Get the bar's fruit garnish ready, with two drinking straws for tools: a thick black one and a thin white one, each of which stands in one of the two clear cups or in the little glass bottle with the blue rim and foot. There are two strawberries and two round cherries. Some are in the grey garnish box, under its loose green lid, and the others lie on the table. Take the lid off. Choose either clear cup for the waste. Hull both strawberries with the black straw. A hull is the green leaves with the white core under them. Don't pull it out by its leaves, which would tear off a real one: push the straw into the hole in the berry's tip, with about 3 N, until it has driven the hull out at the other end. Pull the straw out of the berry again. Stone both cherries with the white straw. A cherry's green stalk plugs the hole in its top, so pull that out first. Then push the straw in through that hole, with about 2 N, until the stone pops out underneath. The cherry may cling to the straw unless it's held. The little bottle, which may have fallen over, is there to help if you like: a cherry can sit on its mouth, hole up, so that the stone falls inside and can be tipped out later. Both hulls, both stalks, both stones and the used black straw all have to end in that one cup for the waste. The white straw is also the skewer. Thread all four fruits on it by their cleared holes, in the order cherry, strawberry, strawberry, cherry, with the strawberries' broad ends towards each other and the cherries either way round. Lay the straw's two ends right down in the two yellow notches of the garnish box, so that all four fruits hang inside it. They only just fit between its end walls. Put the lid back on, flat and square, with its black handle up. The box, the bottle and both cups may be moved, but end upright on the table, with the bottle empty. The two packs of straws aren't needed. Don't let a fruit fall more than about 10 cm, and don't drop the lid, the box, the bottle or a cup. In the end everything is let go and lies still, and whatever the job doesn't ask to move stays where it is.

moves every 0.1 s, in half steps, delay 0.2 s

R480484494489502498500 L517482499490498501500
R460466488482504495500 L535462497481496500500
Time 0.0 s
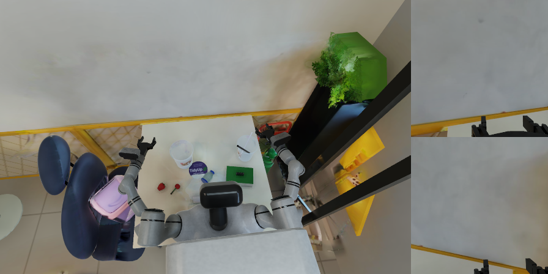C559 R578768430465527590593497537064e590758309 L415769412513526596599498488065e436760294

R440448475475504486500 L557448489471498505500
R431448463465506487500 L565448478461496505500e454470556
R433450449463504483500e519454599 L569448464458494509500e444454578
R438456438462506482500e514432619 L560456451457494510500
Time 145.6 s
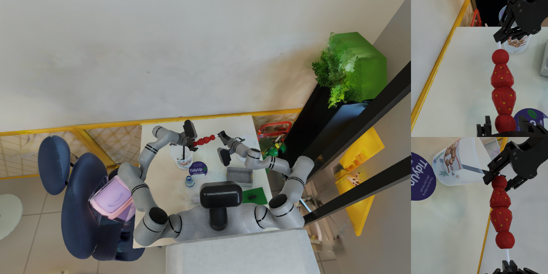C559 R516769418457556571470417547005e602726343 L482777406538587532532520407051e423718336

L490482493
L484464487
L463444476494494506500
L445432464488488511500
R508504491488500500496 L417448451482484517500
R518506480479502499496 L394474439479482522500
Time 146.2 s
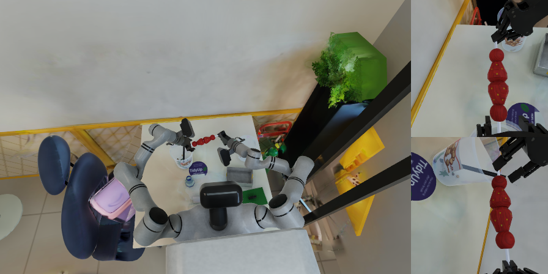C559 R516769418457556571470417547005e602724344 L475768400533590528536516408051e420713336

R535504472469502496496 L404486445481484521500
R542510461460502495496 L427488458485486516500
R550508463460506495496 L464492479493492507500
R552510460458506494496 L489496495
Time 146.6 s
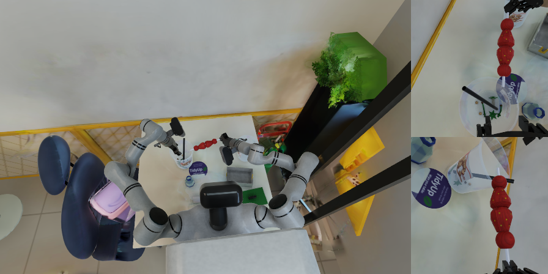C559 R521771410458571556469430565005e605716345 L457764389517597518545509411051e415705334

R553510456458506494496
R554510454458508494496
R556512451458508494496
R557512449457508496496
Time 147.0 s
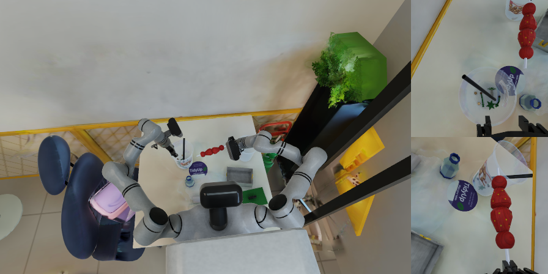C559 R531774400463587533468455584005e607706346 L455764388516597518546509411051e415704334

R559514445457510496496
R560516444457512496496
R563518443459514497496
R566520443460514495496
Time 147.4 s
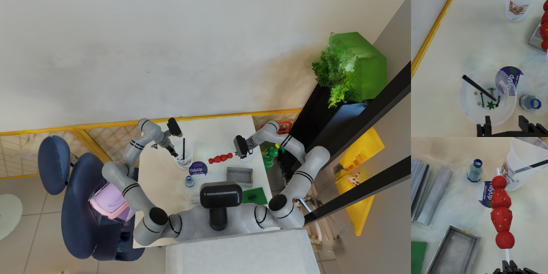C559 R544778388467594506473485595005e608704346 L455763388517597518546509412051e414704334

R570526440460516495496
R569530442461518498496e505526492
R566540445462520499496e505534492
R564546449465522499496
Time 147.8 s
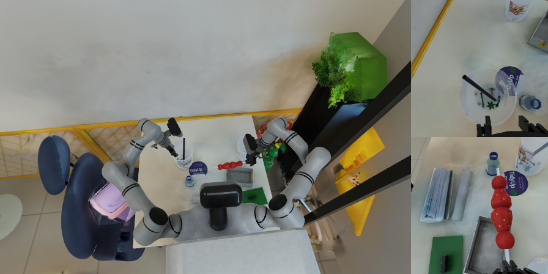C559 R558783376469593482483513598005e609706345 L455763388517597518546509412051e414704334

R553564466474528495496
R541580481482534491496
R522566493492522495496
R504544498498508496496
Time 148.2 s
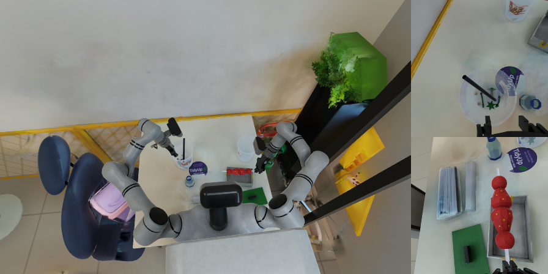C559 R569796369467590471504531595005e610712343 L455763388517597518546509412051e414704334

R497520501
R501508498
hold
hold
